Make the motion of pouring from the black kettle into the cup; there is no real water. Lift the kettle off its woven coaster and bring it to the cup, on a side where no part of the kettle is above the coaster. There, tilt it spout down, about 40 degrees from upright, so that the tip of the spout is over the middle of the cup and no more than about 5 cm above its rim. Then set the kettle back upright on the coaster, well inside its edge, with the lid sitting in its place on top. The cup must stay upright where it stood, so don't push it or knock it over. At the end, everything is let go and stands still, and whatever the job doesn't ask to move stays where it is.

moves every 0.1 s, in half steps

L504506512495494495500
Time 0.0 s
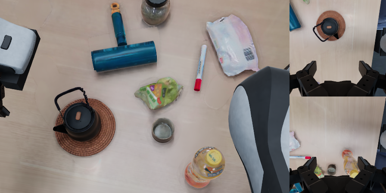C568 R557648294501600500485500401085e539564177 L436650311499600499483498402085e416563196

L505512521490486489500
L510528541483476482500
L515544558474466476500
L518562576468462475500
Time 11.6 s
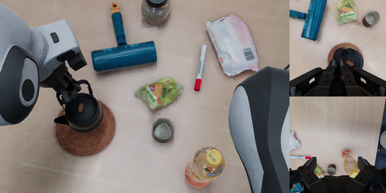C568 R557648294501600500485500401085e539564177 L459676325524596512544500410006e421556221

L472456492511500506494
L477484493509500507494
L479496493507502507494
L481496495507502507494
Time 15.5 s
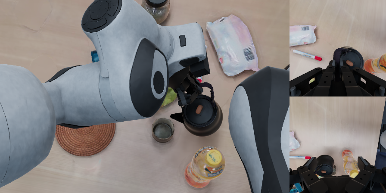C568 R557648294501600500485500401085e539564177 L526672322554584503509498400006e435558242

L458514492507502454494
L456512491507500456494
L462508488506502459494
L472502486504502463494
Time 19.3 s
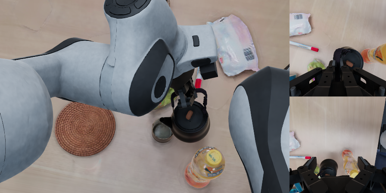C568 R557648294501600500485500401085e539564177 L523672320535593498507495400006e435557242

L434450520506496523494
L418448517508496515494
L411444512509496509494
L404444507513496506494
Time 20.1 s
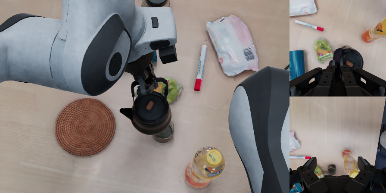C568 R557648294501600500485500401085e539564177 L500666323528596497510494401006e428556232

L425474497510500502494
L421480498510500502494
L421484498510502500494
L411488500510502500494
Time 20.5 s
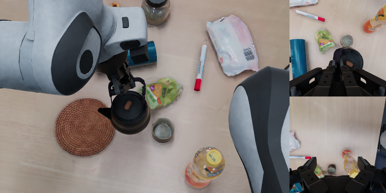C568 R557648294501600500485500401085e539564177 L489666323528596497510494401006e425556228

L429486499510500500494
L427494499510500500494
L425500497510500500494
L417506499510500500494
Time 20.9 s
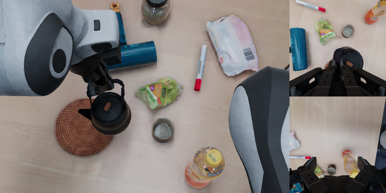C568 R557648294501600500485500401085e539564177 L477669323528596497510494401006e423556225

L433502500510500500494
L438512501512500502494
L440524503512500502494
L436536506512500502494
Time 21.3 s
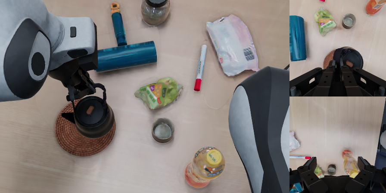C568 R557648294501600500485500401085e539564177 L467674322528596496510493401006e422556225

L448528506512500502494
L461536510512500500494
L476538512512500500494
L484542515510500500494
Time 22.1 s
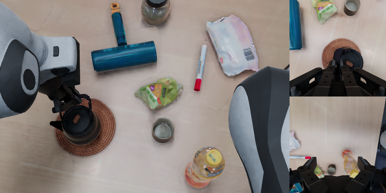C568 R557648294501600500485500401085e539564177 L459686321528596498510495401006e422555230

L507516519508500501494
L507514517508500501494
L509512517510500502494
L509512517510502502494
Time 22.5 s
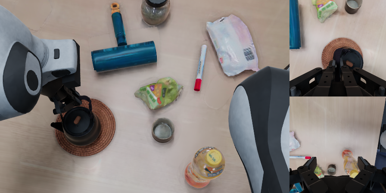C568 R557648294501600500485500401085e539564177 L458689321528596498511495401006e423556233

L509508517510502502494
L508510515508502501494
L508510515508502501494
L508506515508502501494
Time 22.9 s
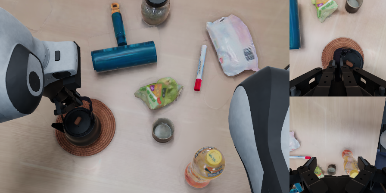C568 R557648294501600500485500401085e539564177 L458690321529596498510495401006e423556234

L508506515509500503494
L508506515509500503494
L508506515509502503494
L508506515509502503494
L508506515509502503494
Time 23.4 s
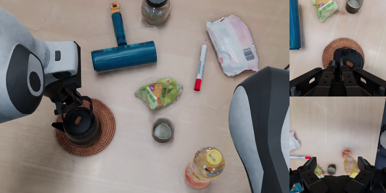C568 R557648294501600500485500401085e539564177 L459690322528596499510496401006e423556234

L506506511507500503494
L503504508
L501504504
L498504502
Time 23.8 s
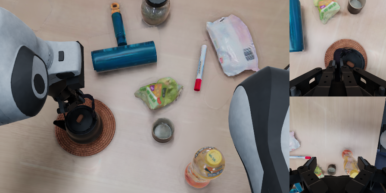C568 R557648294501600500485500401085e539564177 L460690323528596501509499400006e423556235

L498504500
L498504500
L498504500500498500540
L498502500500498500540
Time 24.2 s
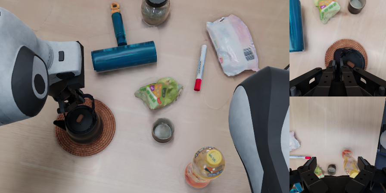C568 R557648294501600500485500401085e539564177 L460690323528596502510499400013e423556235

L498500500500500500540
L499494496498500500540
L497468496498500500540
L495444497500500500531
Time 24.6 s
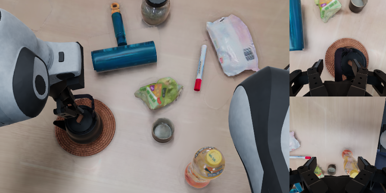C568 R557648294501600500485500401085e539564177 L459691324527596502511499401065e423556235

L489406496500500500526
L483370493500502500513
L474348492500502500507
L468340489
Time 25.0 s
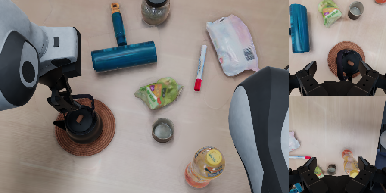C568 R557648294501600500485500401085e539564177 L460678325529596501510498400085e421556227

L467380485
L471424480
L475462480499500506500
L477482479497500509500
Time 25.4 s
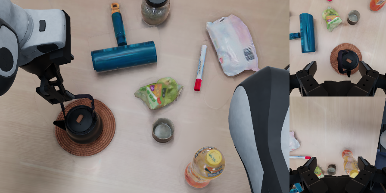C568 R557648294501600500485500401085e539564177 L459667325531595503510500400085e418556218

L477490481495500509500
L477488481495500509500
L479486485499500506500
L487484492
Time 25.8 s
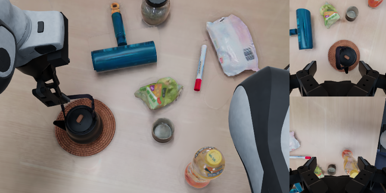C568 R557648294501600500485500401085e539564177 L456667324528596501510498401085e418556217

L495486495
L499492494
L501498496
L501504496
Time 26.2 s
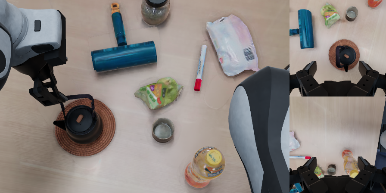C568 R557648294501600500485500401085e539564177 L456665323528596502510499400085e418557215

L500506498
L500506500
L500504502
L501502504
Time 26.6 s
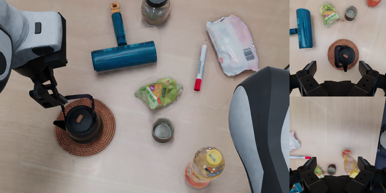C568 R557648294501600500485500401085e539564177 L456666322527596502510499400085e418557214

L501502504
L501500506
L501500506
L501502504
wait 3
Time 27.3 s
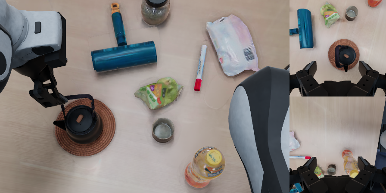C568 R557648294501600500485500401085e539564177 L456666323527596502510499400085e418557214

hold
hold
hold
hold
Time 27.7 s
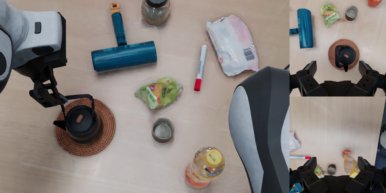C568 R557648294501600500485500401085e539564177 L456666323527596502510499401085e418557214

hold
hold
hold
hold
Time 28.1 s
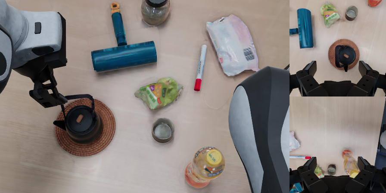C568 R557648294501600500485500401085e539564177 L456666323527596502510499401085e418557214

hold
hold
hold
hold
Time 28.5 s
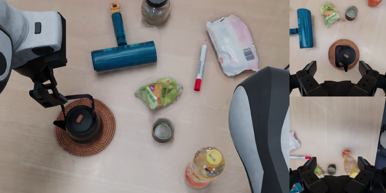C568 R557648294501600500485500401085e539564177 L456666323527596502510499401085e418557214

done
